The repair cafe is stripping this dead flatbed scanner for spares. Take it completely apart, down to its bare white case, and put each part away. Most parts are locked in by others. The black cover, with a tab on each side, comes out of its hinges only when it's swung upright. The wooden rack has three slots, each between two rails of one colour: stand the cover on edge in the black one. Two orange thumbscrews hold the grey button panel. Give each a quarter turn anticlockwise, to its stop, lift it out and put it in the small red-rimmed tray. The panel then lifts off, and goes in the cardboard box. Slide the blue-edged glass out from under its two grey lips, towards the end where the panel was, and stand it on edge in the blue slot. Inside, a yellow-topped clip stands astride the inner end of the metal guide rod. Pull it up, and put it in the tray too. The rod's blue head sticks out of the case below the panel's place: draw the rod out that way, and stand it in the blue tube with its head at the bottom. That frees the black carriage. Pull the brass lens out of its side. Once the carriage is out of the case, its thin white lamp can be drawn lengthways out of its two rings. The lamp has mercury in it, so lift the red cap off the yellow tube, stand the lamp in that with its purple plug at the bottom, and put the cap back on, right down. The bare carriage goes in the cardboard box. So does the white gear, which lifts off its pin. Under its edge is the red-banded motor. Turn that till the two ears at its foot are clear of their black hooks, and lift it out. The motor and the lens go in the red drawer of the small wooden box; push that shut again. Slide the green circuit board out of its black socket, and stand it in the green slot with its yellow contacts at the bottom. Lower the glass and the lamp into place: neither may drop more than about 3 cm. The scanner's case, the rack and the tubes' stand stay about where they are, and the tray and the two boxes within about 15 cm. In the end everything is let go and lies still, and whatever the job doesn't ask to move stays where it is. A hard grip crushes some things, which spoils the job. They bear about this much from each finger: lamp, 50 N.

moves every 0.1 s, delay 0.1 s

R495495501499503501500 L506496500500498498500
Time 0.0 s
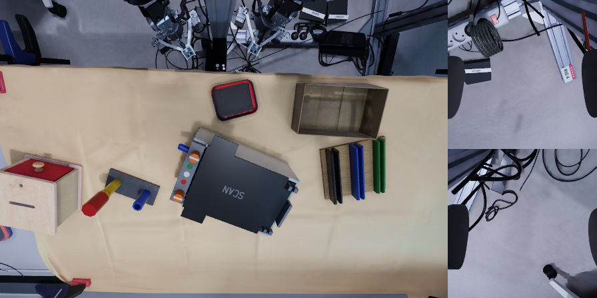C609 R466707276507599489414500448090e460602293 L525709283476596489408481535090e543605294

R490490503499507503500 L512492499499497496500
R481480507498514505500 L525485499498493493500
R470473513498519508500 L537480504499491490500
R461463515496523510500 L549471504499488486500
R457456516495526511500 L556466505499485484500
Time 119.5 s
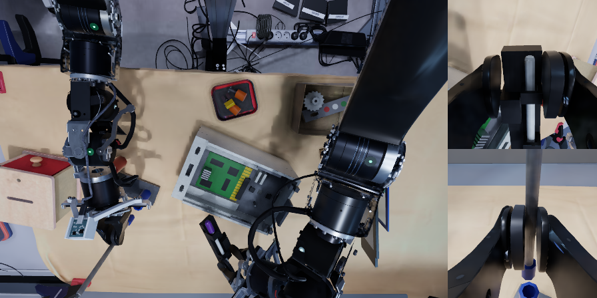C609 R448590166501503400400501499008e449600270 L503598152444570456435430471029e545568225

L500498499
L500498499
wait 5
R500503500
R500507501
R500510501
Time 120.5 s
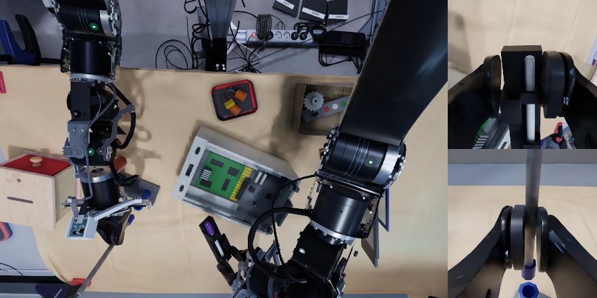C609 R448590166501503400400501499008e449600270 L503597152444570455435430471029e545567225

R500511501
R501511501
R501511501
R501511501
R501511501
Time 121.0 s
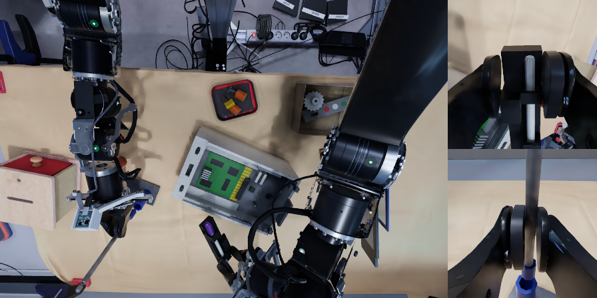C609 R447595167500503400400501500008e449600272 L503597152444570455435430471029e545567225

R501510501
R501510500
R501510500
R502510500e496499501
R502510500e496499501
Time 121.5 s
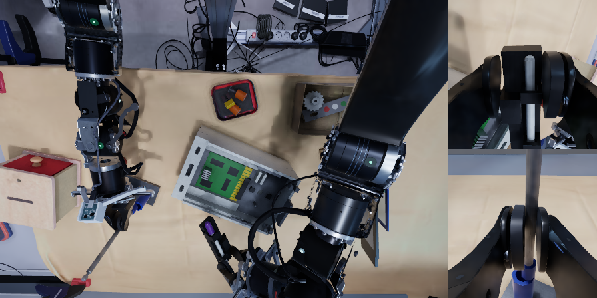C609 R447599167500502400400500500008e449600272 L503597152444570455435430471029e545567225

R503512500
R500507501
R500503501
hold
hold
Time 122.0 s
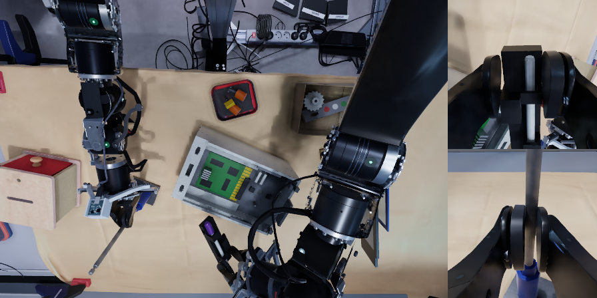C609 R448602167501502400400501499008e449600272 L503597152444570455435430471029e545567225

R500506500
R500511500
R500516500
R500518499
R500520499
R499520499
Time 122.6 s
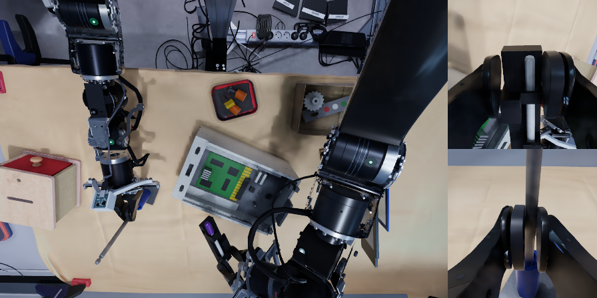C609 R447609167502502400400500498008e449600272 L503597152444570455435430471029e545567225

R499517499
R500514498
R500507498
R500502498
R500500498500501500527
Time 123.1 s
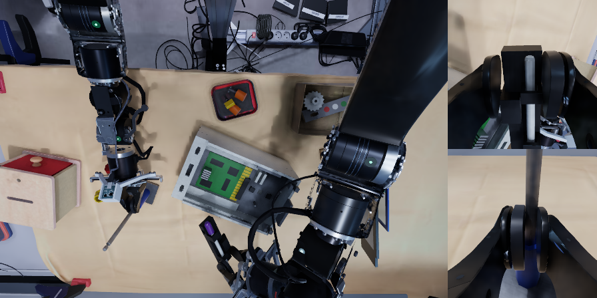C609 R447615167501502400400500499008e449600271 L503597152444570455435430471029e545567225

R501500499500501500527
R501500499500500500520
R502499499
hold
hold
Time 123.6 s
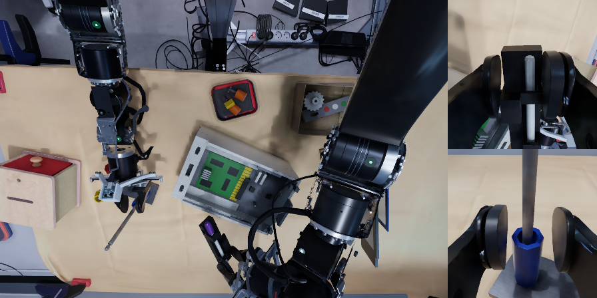C609 R447615167501503400400500499033e450600272 L503597152444570455435430471029e545567225

hold
R500498507
R500497514
R500494527
R498497537
R511490536503500503500
R525485531506499507500e496500533
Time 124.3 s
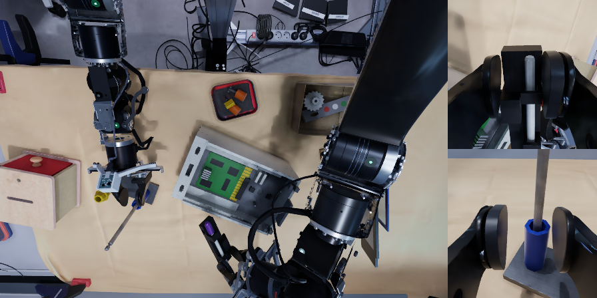C609 R449611176501503400400499499033e450601280 L503597152444570455435430471029e545567225

R544475520507496511500e500500517
R560472511509493513500
R561467506508494513495
R565465503507493512495
R562464502507494513495
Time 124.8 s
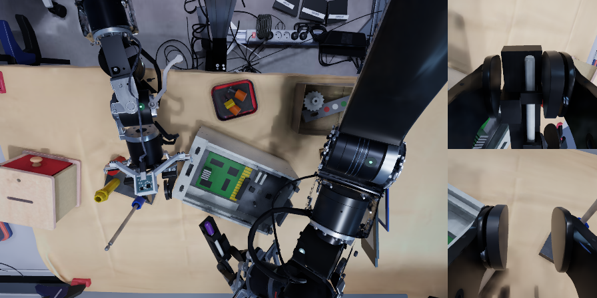C609 R470602184504521402403478491030e453602284 L503597152444570455435430471029e545567225

R560464501507494514500e519497457
R549470499508494522500e513492448
R535475497509494530500
R522481495508496532500
R517484494507496531500
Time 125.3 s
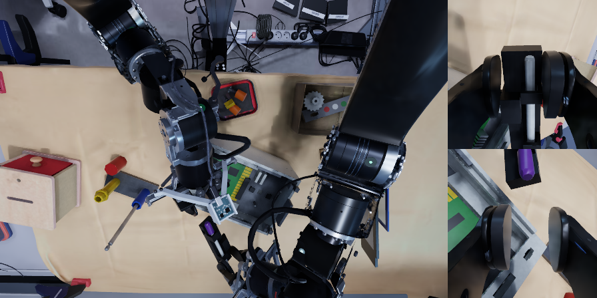C609 R492591185498540408420444477027e461600265 L503597152444570455435430471029e545567225

R510493492505498519500e508488473
R505497489501499506500
R500502491
R499504493
R500503495
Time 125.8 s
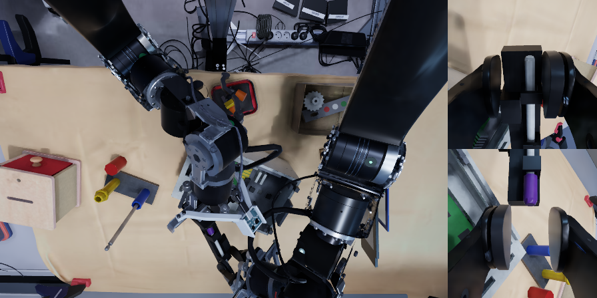C609 R495589182491544411435429472027e465596255 L503597152444570455435430471029e545567225

R500501498
hold
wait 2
R499501496
R498502493
R497503491
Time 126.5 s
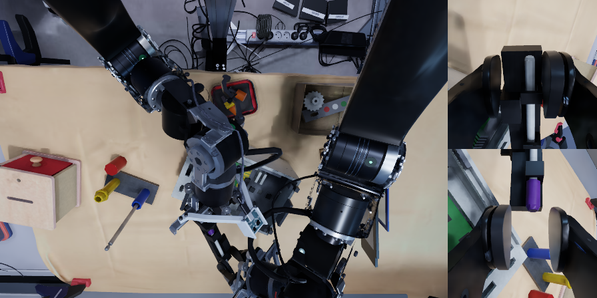C609 R496590181492544411435429471027e465595254 L503597152444570455435430471029e545567225

R496503490
R496504491
R496503492e491496492
R496504493e490495492
R497502492
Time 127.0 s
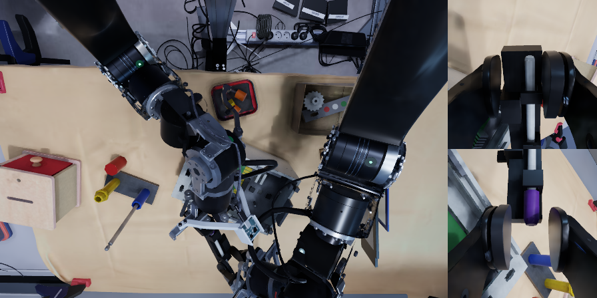C609 R495591177492544411434430471027e464594252 L503597152444570455435430471029e545567225

R498503495
R499501498
R499501500501499501480
R499501500500499501480
R499501500500499500489
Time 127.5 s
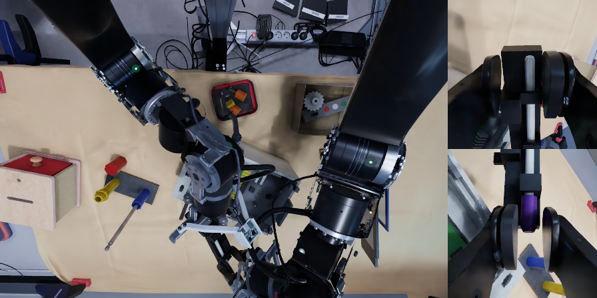C609 R495591175492545411435430471015e463593250 L503597152444570455435430471029e545567225

hold
hold
hold
hold
hold
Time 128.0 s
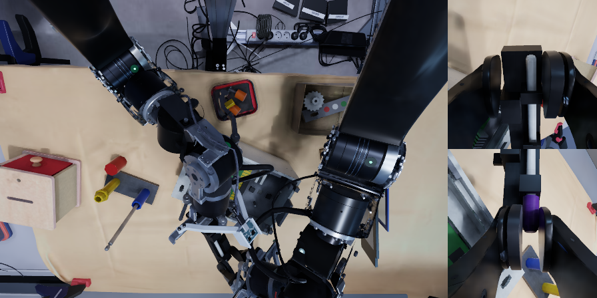C609 R495591175493544411435430471011e462593250 L503597152444570455435430471029e545567225

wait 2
R499499503
R498499506
R497499509
R496500510
R495499514
R493499518
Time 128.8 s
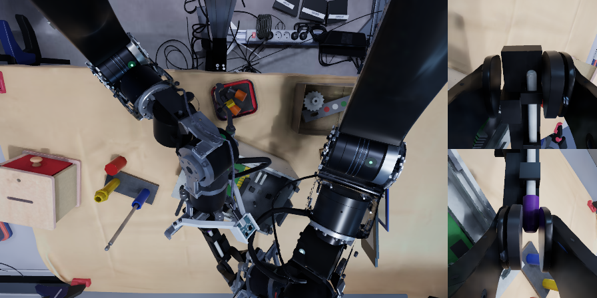C609 R494591178493544411435430470011e461594252 L503597152444570455435429471029e545567225

R492499520
R492499521
R492499521
R492500521
R492500521
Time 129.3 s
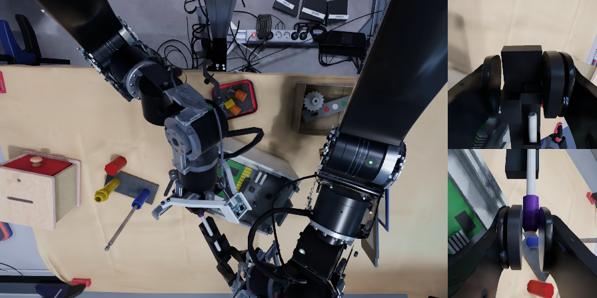C609 R490590188493544411435430470011e457597258 L503597152444570455435429471029e545567225

R492500521e502509522
R492499521e505509524
R492501521
R494500519
R495500516e506506520
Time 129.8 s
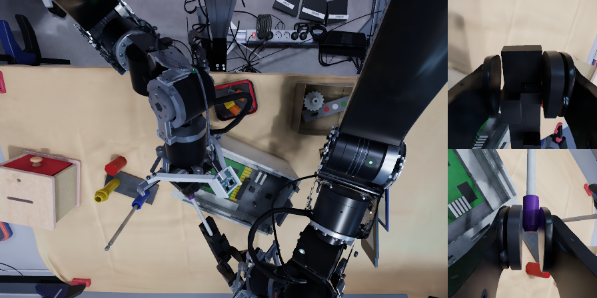C609 R486590197493544410436429471011e456600267 L503597152444570455435430471029e545567225

R497501510e508505515
R499502504
hold
hold
hold
